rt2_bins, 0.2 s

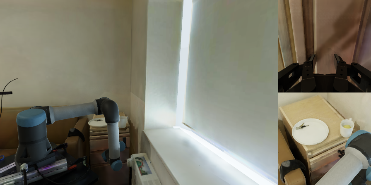R 672 118 -119, 51 81 -31, -16 -27 -95, 39. Camera -208 -836 540, 79 60 -13, 60 -80 2

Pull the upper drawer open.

0 122 121 128 127 129 128 140
